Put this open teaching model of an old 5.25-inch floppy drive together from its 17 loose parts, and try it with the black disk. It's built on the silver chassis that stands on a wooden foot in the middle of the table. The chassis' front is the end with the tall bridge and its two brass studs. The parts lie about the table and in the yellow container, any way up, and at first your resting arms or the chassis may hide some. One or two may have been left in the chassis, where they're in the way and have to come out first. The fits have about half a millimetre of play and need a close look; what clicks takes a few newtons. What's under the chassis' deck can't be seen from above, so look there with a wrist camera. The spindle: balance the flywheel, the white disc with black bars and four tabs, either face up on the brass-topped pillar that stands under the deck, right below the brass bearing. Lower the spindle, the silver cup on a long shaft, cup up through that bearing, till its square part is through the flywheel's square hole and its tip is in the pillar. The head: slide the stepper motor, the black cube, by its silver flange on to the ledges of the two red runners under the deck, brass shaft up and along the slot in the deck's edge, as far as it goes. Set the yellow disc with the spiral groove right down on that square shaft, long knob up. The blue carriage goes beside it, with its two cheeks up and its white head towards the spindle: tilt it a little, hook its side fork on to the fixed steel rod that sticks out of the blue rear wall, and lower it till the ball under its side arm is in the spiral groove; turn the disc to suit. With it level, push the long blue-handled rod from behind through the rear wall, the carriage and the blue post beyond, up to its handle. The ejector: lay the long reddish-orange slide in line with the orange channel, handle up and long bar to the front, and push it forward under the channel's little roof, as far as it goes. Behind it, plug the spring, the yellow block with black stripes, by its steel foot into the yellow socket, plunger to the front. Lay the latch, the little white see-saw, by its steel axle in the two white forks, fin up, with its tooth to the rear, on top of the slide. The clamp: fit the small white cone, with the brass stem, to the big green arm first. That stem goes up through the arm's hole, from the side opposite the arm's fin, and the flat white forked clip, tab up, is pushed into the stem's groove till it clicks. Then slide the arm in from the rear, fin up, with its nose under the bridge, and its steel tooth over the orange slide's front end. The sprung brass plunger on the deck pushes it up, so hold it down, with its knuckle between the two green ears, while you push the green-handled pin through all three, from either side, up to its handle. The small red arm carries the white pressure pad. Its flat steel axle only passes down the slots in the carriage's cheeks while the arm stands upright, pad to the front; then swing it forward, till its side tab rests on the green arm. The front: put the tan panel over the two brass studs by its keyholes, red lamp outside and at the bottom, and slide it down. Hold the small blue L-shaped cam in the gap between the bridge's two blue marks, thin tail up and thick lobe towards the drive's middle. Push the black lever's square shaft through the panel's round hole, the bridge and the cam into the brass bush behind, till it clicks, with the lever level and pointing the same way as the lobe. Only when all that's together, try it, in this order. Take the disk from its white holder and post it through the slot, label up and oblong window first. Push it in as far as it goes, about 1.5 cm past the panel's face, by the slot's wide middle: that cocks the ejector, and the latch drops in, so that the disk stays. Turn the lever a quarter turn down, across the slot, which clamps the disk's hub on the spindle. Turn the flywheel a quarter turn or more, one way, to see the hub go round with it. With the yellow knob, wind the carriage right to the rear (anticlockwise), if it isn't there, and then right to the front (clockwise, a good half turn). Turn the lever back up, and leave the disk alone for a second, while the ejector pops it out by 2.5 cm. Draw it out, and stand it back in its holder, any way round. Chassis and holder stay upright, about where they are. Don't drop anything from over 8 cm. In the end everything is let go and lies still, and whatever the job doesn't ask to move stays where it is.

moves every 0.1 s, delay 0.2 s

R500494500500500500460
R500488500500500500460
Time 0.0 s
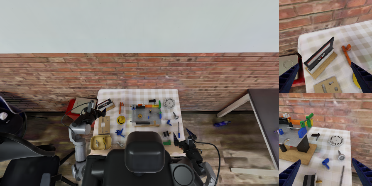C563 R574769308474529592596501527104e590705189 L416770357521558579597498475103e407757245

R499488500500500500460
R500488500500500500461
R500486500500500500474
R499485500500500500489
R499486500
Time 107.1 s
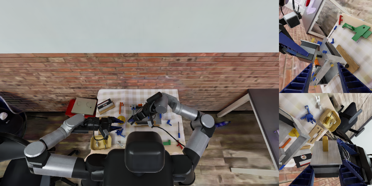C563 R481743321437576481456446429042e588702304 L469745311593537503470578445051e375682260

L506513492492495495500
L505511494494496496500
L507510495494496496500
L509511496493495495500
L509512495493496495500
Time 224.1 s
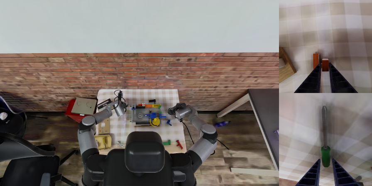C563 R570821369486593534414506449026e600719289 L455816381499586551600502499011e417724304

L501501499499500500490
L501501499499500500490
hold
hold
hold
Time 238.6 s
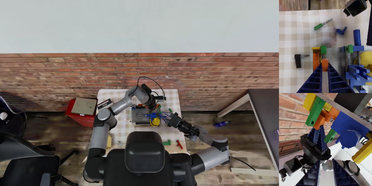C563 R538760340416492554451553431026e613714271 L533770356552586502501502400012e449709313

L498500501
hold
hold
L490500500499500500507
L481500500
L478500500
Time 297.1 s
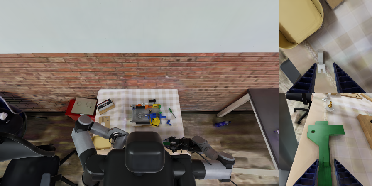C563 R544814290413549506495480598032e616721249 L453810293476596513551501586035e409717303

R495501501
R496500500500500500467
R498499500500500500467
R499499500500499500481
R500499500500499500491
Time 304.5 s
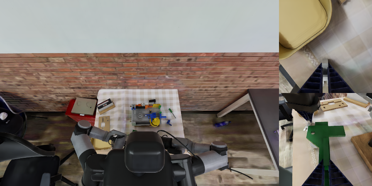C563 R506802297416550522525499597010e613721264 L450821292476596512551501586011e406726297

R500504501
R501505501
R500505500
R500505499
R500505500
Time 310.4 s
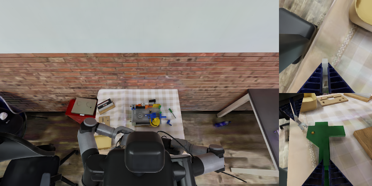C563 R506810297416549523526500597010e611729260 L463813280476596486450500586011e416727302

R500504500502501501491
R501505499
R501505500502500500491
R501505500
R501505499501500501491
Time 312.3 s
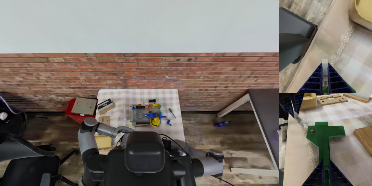C563 R506813296415547525526496597010e609733254 L464813281476596486449500586011e417727302

L506500503
L506500503
L506500503
L504500502
L504500502
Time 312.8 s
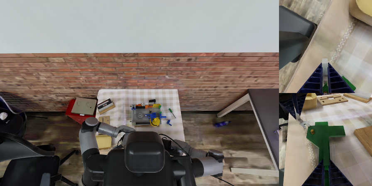C563 R506813296415547525526496597010e609733254 L466813282476596486449500586011e419727303

L505501503
L506501504
L506500503
L506500503
L504500502
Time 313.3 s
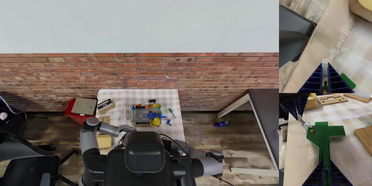C563 R506813296415547525526496597010e609733254 L468813283476596486449500586011e420727303

L502500501
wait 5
L502501500
L503502500
L503501501
L504501502
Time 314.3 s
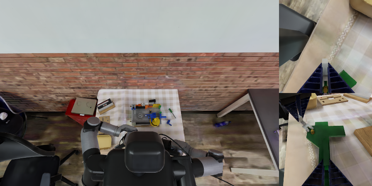C563 R506813296415547525526496597010e609733254 L469813284476596486450500586011e422728304

L504500503
L504500503
L504500503
L504500502
L504500502
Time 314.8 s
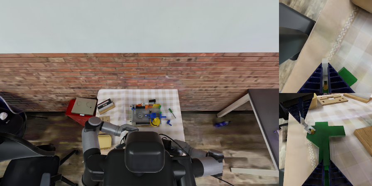C563 R506813296415547525526496597010e609733254 L471813285476596486450500586011e424728304

L504500502
L505499503
L505499503
L506499503
L507499504e504495504
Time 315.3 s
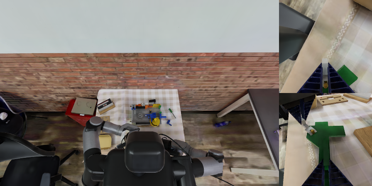C563 R506813297415547525526496596010e609733254 L472814286475596486449500586011e425728304

L507499503e503494504
L506500503
R498499499 L506500501
R498499498 L505499501
R498499498 L505499501
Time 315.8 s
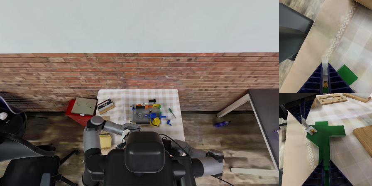C563 R507813297415547525526496596010e609733254 L473814287475596486449499586011e427727305

R498499498 L505499501
R498499498 L505499501
R498499498 L505499501
R498499498 L505500501
R498499498 L505500501
R498499498 L505499501
R498499498 L504499501
R498499498 L504499501
R497498498 L504500500
R497498498 L504500500
R498498498 L504499500
R497498498 L503499500
R497498498 L503499500
R497498498 L503500500
R497498498 L503500500
R497498498 L503499500
R497498498 L503499500
R497498498 L503500500
R497496498 L502498500
R497495498 L501497500
R497495499 L502498501
R497496499 L504498502
R497497498 L505499503
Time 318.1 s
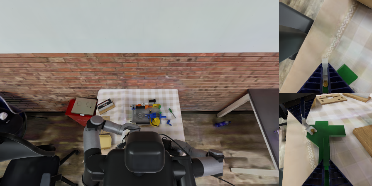C563 R507813297416547525526496596010e610732254 L473813287476596486450499586010e427727305

R497497498 L505499503
R496497498 L505499502
R496497497 L504499502
R496497497 L504499501
R496497497 L504499501
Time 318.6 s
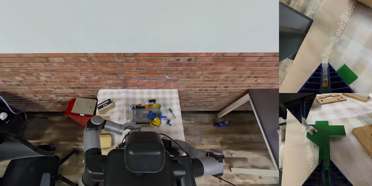C563 R507813297416548526527496596010e610732254 L474813287475596486450499586010e427727306

R496497497 L504499501
R495497497 L504499501
R495497497 L504499501
R496497497 L504499501
R496497497 L504499501
R495497497 L504499501
R495497497 L504499501
R496497497 L504499501
R496497497 L504499501
R495497497 L504498501
R495497497 L503497502
R496497497 L504496502
R496497497 L504496502
R495497497 L505497502
R495497497 L505498502
R496497497 L505499502
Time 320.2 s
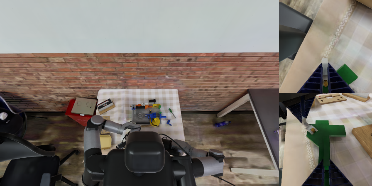C563 R507813297416548526527496596010e610732254 L474812288475596486450499586010e427726306

R496497497 L505499502
R495497497 L505498501
R495497497 L505498501
R495497497 L505498501
R495497497 L505498501
R495497497 L505499501
R495497497 L505499501
R495497497 L505498501
R495496497 L505498501
R495496497 L505499501
R495497497 L505499501
R495497497 L504499501
R495496497 L504499501500500497491
R495496497 L504500501501500497491
R495495497 L504501501
R495495497 L503501501
R494495496 L503501501500500498491
R494494496 L503502501
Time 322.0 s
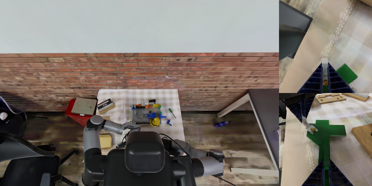C563 R508813297416548526527495596010e610732254 L474812288477596487450500586010e427726306

R494494496 L503501500
R493494497 L502501500
R493494497
R493494497
R493494497
R493494497
R493494497
R493494497
R493494497
R493494497
R493494497
R493494497
R493494497
R493494497 L501500503501506499491
R493494497 L499500505501512499491
R493494497 L499499506500515499491
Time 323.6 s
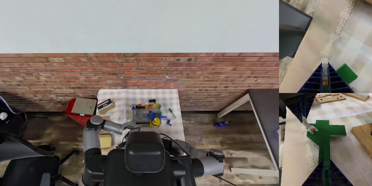C563 R508813297416548526527495596010e610732254 L475813289477597488453500588010e427726306

R493495497 L499499506500515500491
R495496497 L501499501500502500491
R496497498 L502500497500489500491
R496497498 L503500495500485499491
R497498498 L504500495500484499491
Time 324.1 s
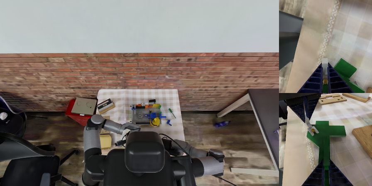C563 R507812297416548525527496596010e610732254 L474812289476597490462500592010e427725306

R497498499 L504500495500485499491
R497498499 L505500496500485499491
R497498499 L505500496500485499491
R497498499 L505500496500484499491
R497498499 L504500498500491499491e494510493
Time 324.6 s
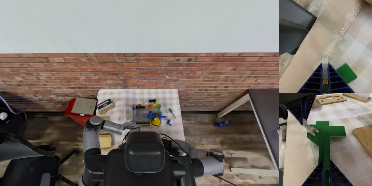C563 R507812297416548525527496596010e610732254 L476812287480597484437500578010e425727305

R497498499 L501500501500504499491e497507495
R497498499 L499500504500512499491
R497498499 L500500503501508499491
R497498499 L500500504501508500491
R498498499 L499500505500513500491
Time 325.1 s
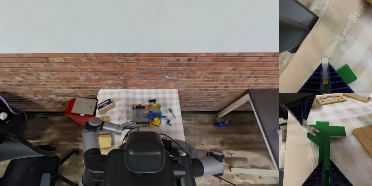C563 R507812297416548525526496596010e610732254 L475812287480597485439500580010e425729304

R498498499 L500500504500509500491
R497498499
R497498499
R497498499
R498498499
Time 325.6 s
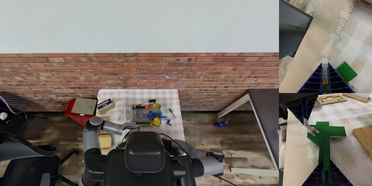C563 R507812297416548525526496596010e610732254 L475812288478597487449500586010e426728304

R498498499
R498498499
R498498499
R498498499
R498498499
R498498499
R498498499
R498498499
R498498499
R498498499 L502500500500500499514
R498498499 L502500500500500499509
R498499499 L500500500500500500505
R504503502 L497500499
R503502502 L497500499
R503502502 L498500499
R502502502 L498500500
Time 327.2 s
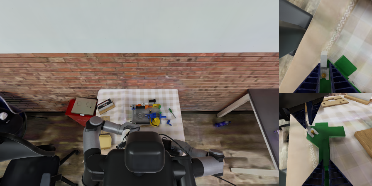C563 R506811296415546524526497597010e610732254 L476812288479597487449501586019e426728304

R501501501
hold
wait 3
L502491501
L504481502
L501479502499499499509
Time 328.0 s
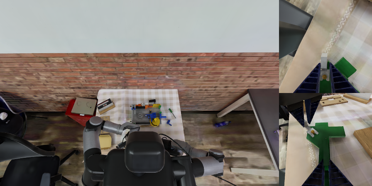C563 R506812296415547525526496597010e610732254 L475811288478597486449501586019e425727305

L496481500497497499509
L484482496492493500505e480483502
L476482493488491500500e470481498
L484489498493494500500
L486489496492492499500
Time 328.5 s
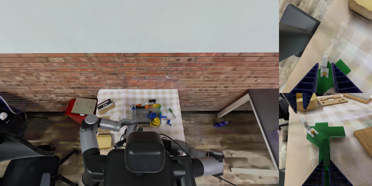C563 R506812296415547525526496597010e610732254 L469801286480594473442510581027e418721305

L478484490487489500500
L475484494487486501500
L477484494487486500500
L479485495488485500500
L481486496488485501500
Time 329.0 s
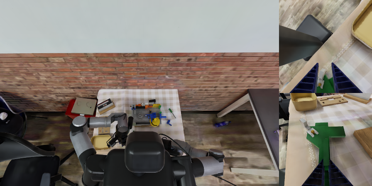C563 R506812296415547525526496597010e610732254 L458793282487586451428526564027e405715300

L484487496488485501500e482488489
L486489498489484501500e483488489
L487490499490484501500
L489491499490484501500
L492492499490483502500
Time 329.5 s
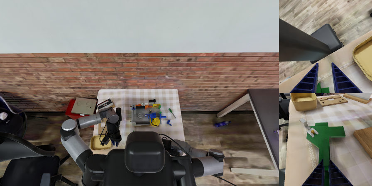C563 R506812296415547525526496597010e610732254 L450785280504573432414537535027e395711294

L494493500491483502500
L497494501491483502500
L499495502491483502500
L501497503491483502500
L503499503492482502500
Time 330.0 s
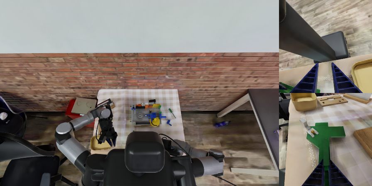C563 R506812296415547525526496597010e610732254 L448781279524560424407538500027e389710289

L506501504493482503500
L508502505493482503500
L512504506493482502500
L513506507493482503500
L516507507493482503500
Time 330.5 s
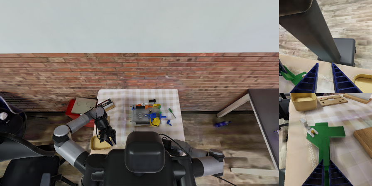C563 R506812296415547525526496597010e610732254 L452781282547551428412531465027e387711285

L518508508493482503500
L520511508493482504500
L523513509494483504500
L527515509494483504500
L530516509494483504500
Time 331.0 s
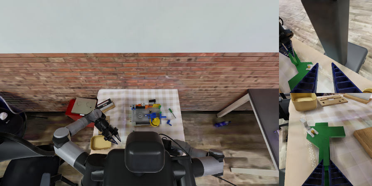C563 R506812296415547525526496597010e610732254 L462786287566547441427520434027e386714283

L530516508495484503500e505505504
L531516508495485503500e506504507
L522513505496490503500
L523512506497491502500
L527516509497489503500
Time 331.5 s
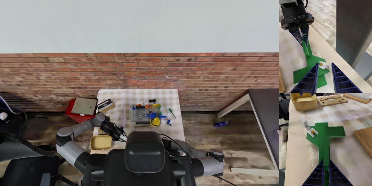C563 R506812296415547525526496597010e610732254 L476794292577547457448509415027e388717284

L527516506497489503500e511504512
L515509502498494501500e508496511
L511507502499497501500
L514510506499495502500
L515509504498495502500
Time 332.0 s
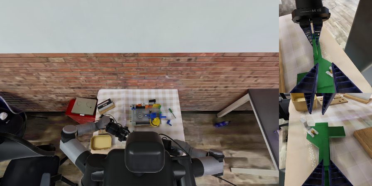C563 R506812296415547525526496597010e610732254 L486800296582548468461503408027e392719288

L512507503499496502500e509498510
L509506503500497501500e509496511
L507505502499498501500
L506505501
L506503502500498500500
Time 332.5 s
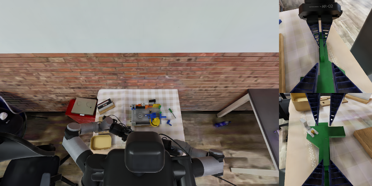C563 R506812296415547525526496597010e610732254 L492803298582549472468500405027e395719291

L506503502e507496508
L506503500499498501500e508495509
L504505501
L504502500
L502501500
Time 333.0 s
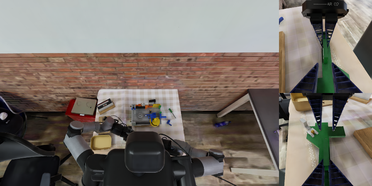C563 R506812296415547525526496597010e610732254 L494805299583550475471499404027e398719294

hold
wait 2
L493493502
L485485503
L475476504
L470470504
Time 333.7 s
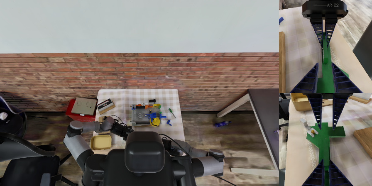C563 R506812296415547525526496597010e610732254 L491802300583550475471499404027e395715293

L467467505
L467466505
L482479504
L497493502
L502498499
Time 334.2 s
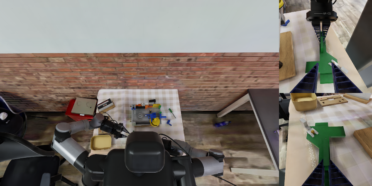C563 R506812296415547525526496597010e610732254 L476788302583551475471499404027e387704287

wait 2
L500500500e499500499
L499502502502500500500e499500499
L498505504505501501500e500500499
L496508507508503502500e500501500
L496509510510504502500e500501500
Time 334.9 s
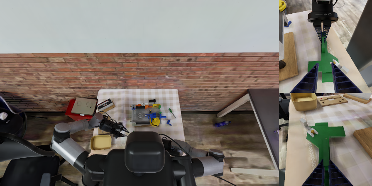C563 R506812296415547525526496597010e610732254 L476789303582551476470503405027e387703287

L495510514513504503500e500501500
L494512517515505503500e500501500
L494511520517506503500e500502500
L493512525520507504500e500502500
L493510528522508504500e500502500
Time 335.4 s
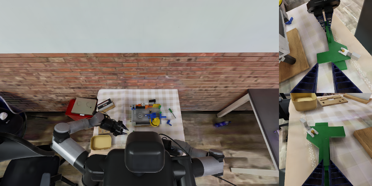C563 R506812296415547525526496597010e610732254 L473794311577562483460524411027e387703287

L493509532523508504500e501502500
L493508536525509505500e501502501
L493505540527509505500e501502501
L493500544529510505500e501502500
L493496547530511506500e501503500
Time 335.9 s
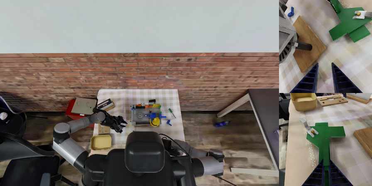C563 R506812296415547525526496597010e610732254 L470798329569572501443555439027e387704287

L496490549531511506500e501503501
L497485551533512507500e501503501
L498480552534512508500e501503501
L499473552535512508500e501503500
L501466549537513508500e500503500
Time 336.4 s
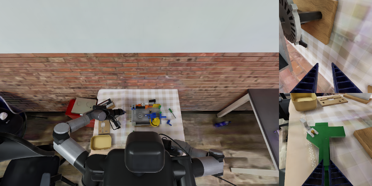C563 R506812296415547525526496597010e610732254 L467791355562572531426567494027e387705287

L502460547537513509500e500503500
L504456543537513510500e501503501
L506450540539513510500e501503501
L508446533539512511500e501503500
L509443527539512511500e501503500
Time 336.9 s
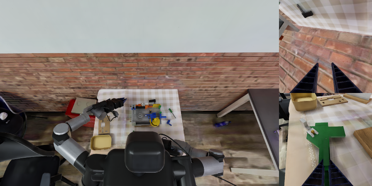C563 R506812296415547525526496597010e610732254 L468768380562550560422533553027e388706288

L511441520540512512500e501502501
L512441513541512513500e501503500
L513441505540511512500e501504500
L512445498540510513500e500503499
L514448491540510513500e501503500
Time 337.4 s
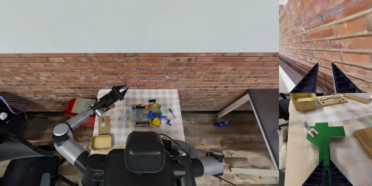C563 R506812296415547525526496597010e610732254 L475737389569515570438464569027e388708288

L514454485539510514500e501503500
L513459480539510514500e500503500
L512465477539509514500e500503500
L512473473538509514500e500503500
L511479471536509514500e500503499
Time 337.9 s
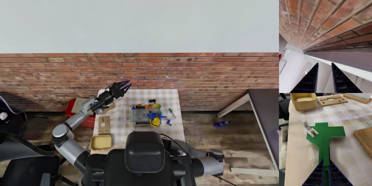C563 R506812296415547525526496597010e610732254 L483712379582488556468410528027e389709288

L509486471536508514500e500503499
L507493471535508514500e500503499
L506501471533508514500e500503499
L503506474532508514500e500503499
L501511476530508514500e500503499
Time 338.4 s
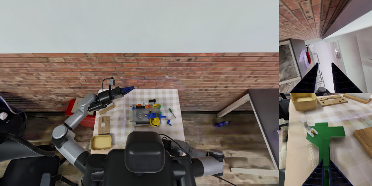C563 R506812296415547525526496597010e610732254 L489706363594484530495406466027e389710288

L499515479529508514500e500503499
L497519482527508514500e500503499
L494522485525507513500e500502499
L492523488524507513500e499502498
L490525491522506513500e499503498
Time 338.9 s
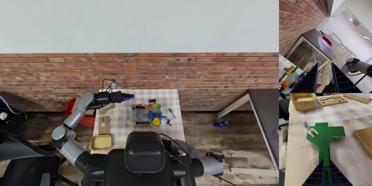C563 R506812296415547525526496597010e610732254 L489714351599501510509438422027e389711288

L489524494520506512500e499503498
L488525495518506513500e500502499
L487523497516506512500e500502499
L486521498514505511500e500502499
L486521500513504510500e499502499
